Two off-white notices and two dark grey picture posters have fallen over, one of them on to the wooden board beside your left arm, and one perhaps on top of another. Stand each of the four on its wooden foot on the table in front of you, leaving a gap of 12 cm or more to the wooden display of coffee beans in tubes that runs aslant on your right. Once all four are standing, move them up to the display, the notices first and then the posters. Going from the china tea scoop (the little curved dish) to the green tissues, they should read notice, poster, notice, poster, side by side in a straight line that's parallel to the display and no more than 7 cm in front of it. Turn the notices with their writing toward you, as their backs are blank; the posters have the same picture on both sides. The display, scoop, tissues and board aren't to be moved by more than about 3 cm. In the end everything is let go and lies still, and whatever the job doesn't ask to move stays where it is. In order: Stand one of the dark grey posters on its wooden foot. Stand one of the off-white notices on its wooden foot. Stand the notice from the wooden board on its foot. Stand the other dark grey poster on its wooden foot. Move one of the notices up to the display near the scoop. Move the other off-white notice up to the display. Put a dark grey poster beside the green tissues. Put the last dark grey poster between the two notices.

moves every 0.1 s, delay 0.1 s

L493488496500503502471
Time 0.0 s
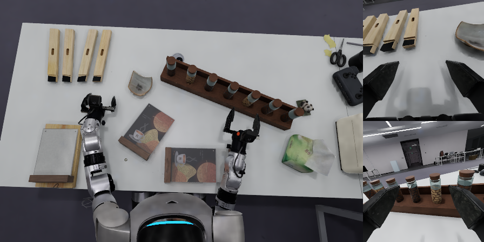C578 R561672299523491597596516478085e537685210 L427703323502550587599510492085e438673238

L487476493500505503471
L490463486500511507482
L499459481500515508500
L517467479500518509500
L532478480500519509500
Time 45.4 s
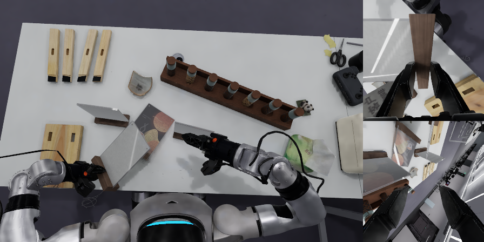C578 R507639271429560536435424498052e575625229 L443679248551586495432537436023e418625213

R495503487490498503500 L538485511508510494490
R497503490492499502500 L530487508507508495490
R496504494493499501500 L525489507506506496490
R496505497494500501500 L522490506506506496490
R495506498494500501500 L521490506505506496490
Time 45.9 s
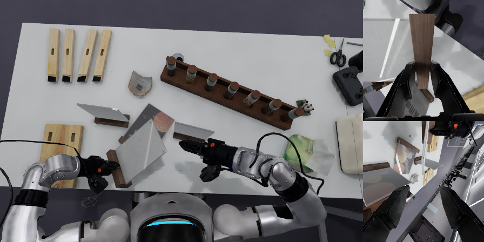C578 R505639267426562528436423502052e575625229 L454675252554584497428545447023e418625215

R497506499494500501500 L518491505505505496490
R497505499495500501500 L515492504504504497490
R498504500495500501500 L513492503504504497490
R498504500496501501500 L512493503503504497490
R497504500495500501500 L512492503504504497490
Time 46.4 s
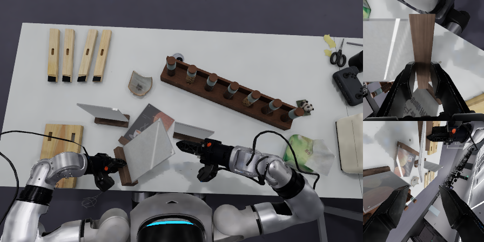C578 R503640267426562525437423505052e574626231 L459673254556583497426548453023e418625217

R498504500496501501500 L513493503504504497490
R498504500496500501500 L511493502503503497490
R500503501497501501500 L508494501502502498490
R500503500 L505495501502502498490
R501502501 L505495501502502498490
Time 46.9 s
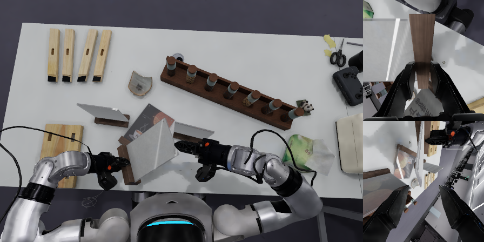C578 R503641266425562524437422506052e574627232 L461673254557582498426550455023e418624218

R501502501 L504495501501502498490
L504495500
L504496500
L503497500
L502498500
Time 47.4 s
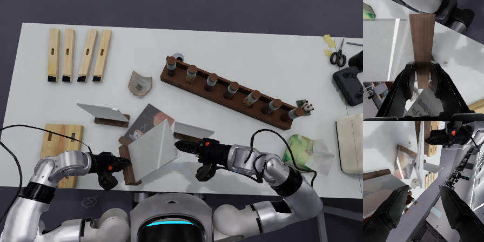C578 R503641267425562523438422508052e574627232 L462672254557582497425551457023e418624219

L501498500
hold
hold
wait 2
R506497504498496500500
R512494507495493500500
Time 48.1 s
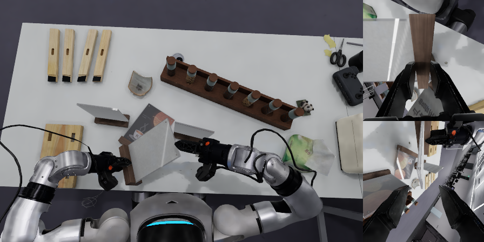C578 R503641267425563522437422508052e573628234 L463671254558581497426551457023e418624219

R513496513491488501500
R510500515489486501500
R500507515487484503500
R494512514486485503500
R484517507491490502485
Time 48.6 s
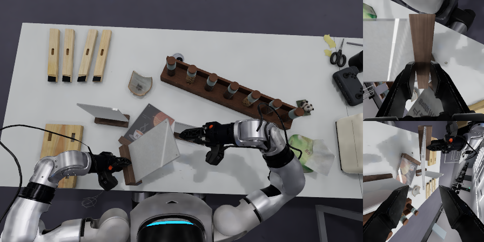C578 R504643273422562493438422510052e569634245 L463671254558581497426551457023e418624219

R478519502496495501485
R477518498501499499492
R477517496
R483511497
R486508497
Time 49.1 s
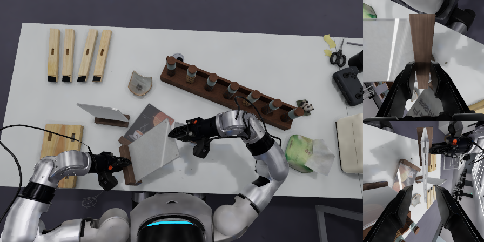C578 R496651273421561488438422511038e564639252 L463671254558581497426551457023e418624219

R492503498502499500462
R496500498502499500462
R498498498502499500476
R500499498502499499495
R500499498502499499495
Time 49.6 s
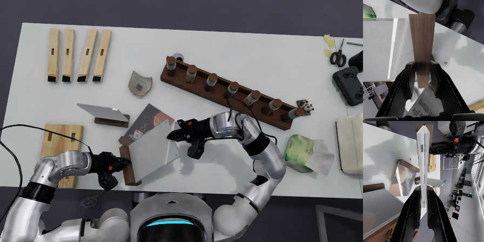C578 R494652273421560488439422512006e563640252 L463672254558582497425551458023e418624219

R500499498502499499495
L501500501500499499524
L501500501500499500524
L500501501500499500520
R496493500500500504495 L497503499
R497494500500500503495 L497503499
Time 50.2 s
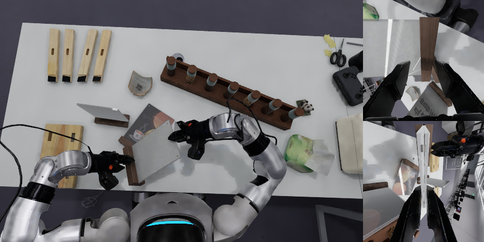C578 R494653273423563488436423510006e563640252 L463671255559580498427553457046e418624219

R498495500 L497503499
R499496500 L498503499
R499498500 L494496499500501501510
L490489499500501501510
L487479501500500499506
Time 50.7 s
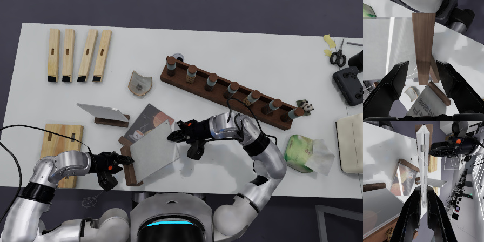C578 R494652272422561488438422510006e563639252 L461671254557582496425550458054e418624218

L485474503
R502495495498504496495 L484478503500498499500
R504490490496508492495 L483484503499497500500
R507491487494512488495 L491497507496494502500
R508496487492514486495 L498506511494492504500
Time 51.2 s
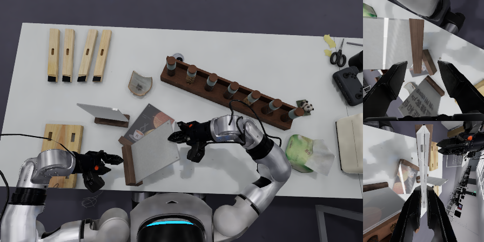C578 R495648270426567494433428518006e565634250 L454664255556583496426547453055e418624218

R510500490491516484495 L504513514492490507500
R511502492491516484495 L505516515491489508500
R512503494491516484495 L506516516490489508500
R513503495491517484495 L506516516490489508500
R514503495491518484495 L506516516491489508500
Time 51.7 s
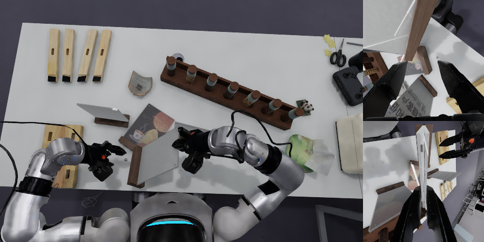C578 R498646266441581501425445537006e565626248 L457670260548587491428533439055e419623224

R515504496491519483495 L505517516492488509500
R516504496490519483495 L504518515492488509500
R516504497490519483495 L503518515492488510500
R516504497490519484495e491478497 L501519514493489510500
R517504497491519484495e491477495 L498520514494489511500
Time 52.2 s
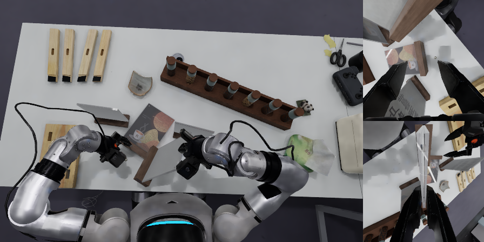C578 R503645263462592505426466558006e562617247 L459678266537592484435514425055e421623234

R520505497491520484495 L497522513495489511500
R522506497490521484495 L496522513495489512500
R524506498491521484495 L499525513496489511500
R526505499492521485495 L502527513497490510500
R531506500494522486495e499486486 L501518510499493507500
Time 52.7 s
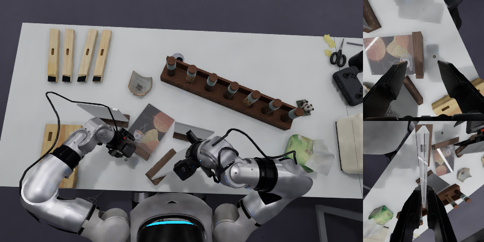C578 R510645261484599503438488578006e559609244 L460689269525594478445496417055e425624242

R534507501495522486495 L499507508501496504500
R540511500494523487495 L497500506502498501500
R543514500494523487495 L499499505e498503499
R547514501495524488495 L499499505
R548514501495523488495 L500498505
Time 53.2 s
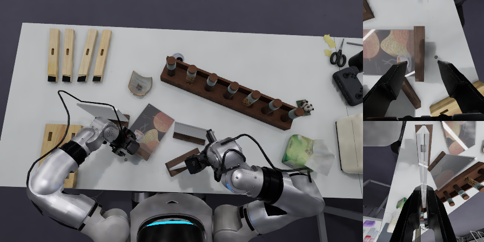C578 R525647261501600504463497593006e561604236 L460692270524595479448494415055e426626245

R534511501496517491495 L499497504
R535512501496516491495
R539513501497518490495
R533509502498515491495
R535512500497516491495
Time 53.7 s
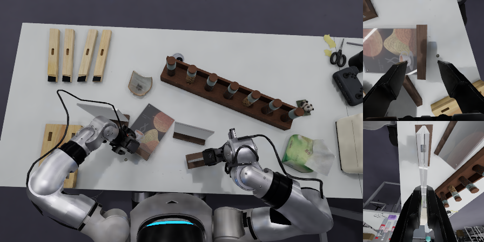C578 R539651262512599501485501599006e563604230 L460691271523595481448496415055e426626245

R539513501498518490495
R532510501499515492495
R530512501498514491495
R529514502498514491495e498499502
R525512502499512492495e498498502
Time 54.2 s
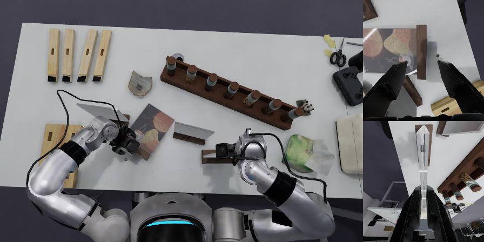C578 R550655263521598498504502600006e565605229 L460691271523595480448495415055e426626245

R520514502498511493495
R516517502498510495495
R515517503498510495495
R512514503499508496495
R509511503499506496495
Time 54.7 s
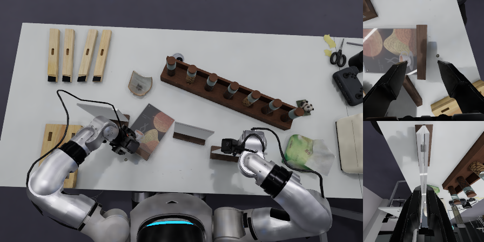C578 R555662264526596494516502599006e564605232 L460691271523595480448495415055e426626245

R507510503499504496495
R506508503499504497495
R505508503499504497495
R505508503499504497495
R505507503499503497495
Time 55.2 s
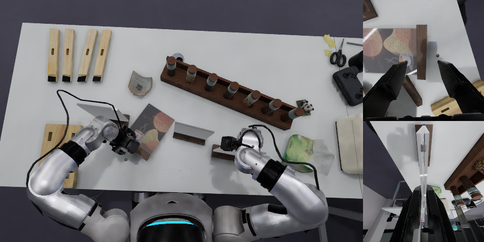C578 R555666265528596493519502598006e563606235 L460691271523595480448495415055e426626245

R505504501499503498495
R505503501
R505503500
R506503500
R506503500
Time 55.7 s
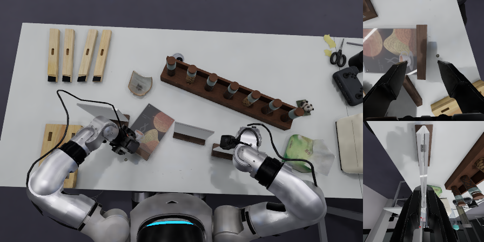C578 R555666265528596493522501598006e562606236 L460691271523595480448495415055e426626245

R506503500
R505503500
R505503499
R505503499
R501503499
R498503500
R498503500499500498525
R500502499499500499525
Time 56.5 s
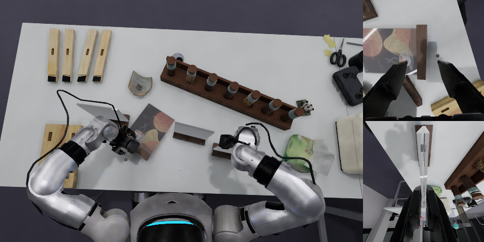C578 R554666266529595493521501598019e562606237 L460691271523595480448495415055e426626245

R502501498499501499519
R502501497
R502501498
R502501498
R502501498
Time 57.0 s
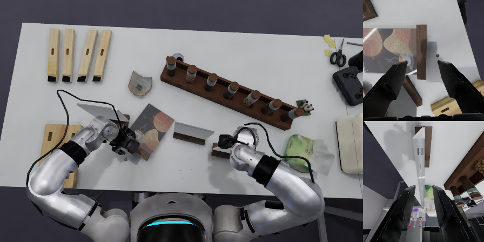C578 R554667266529595493521501598029e561605237 L460691271523595480448495415055e426627245

R500493499499500500521 L501511500
R499486501500500500521 L501521500
R496477502500500500512 L502526499501501501495
R494472503500500501500 L503525499501501501495
R494473502 L503519499
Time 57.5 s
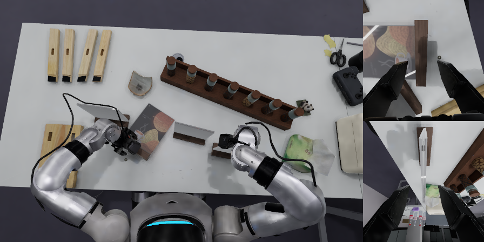C578 R553660266529595492521501598050e560604236 L460698270523595480447495415051e427629246

R496477502 L503515498
R498488501 L501508499501500500460
R500494501 L501504499500500500460
L501502499500501500462
R501499501 L501501499500501500476
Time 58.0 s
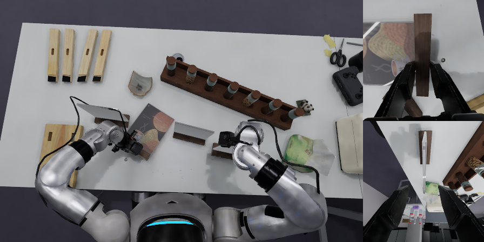C578 R552654266528596492521502598050e559601234 L461702270523595481448495415024e427631248

R501499502 L501501499500501500476
R500499502 L501501498500501500476
R494496506502500504500 L501491497506500497490
R487494510502499508500 L501481496513499495490
R473492513502498513500 L502476496518498492490
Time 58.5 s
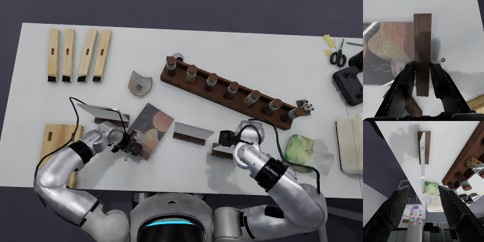C578 R550653268525597494521501598050e558601234 L460700270525596487450501414024e426630245

R464491514501498515500e486492507 L506477497520500491490
R471492510501498511500e486491504 L506486498514501493490
R469493508501499511500 L506490501514501494490
R467494508501500512500 L507492502516501493490
R470494507501500510500 L504494501514499494490
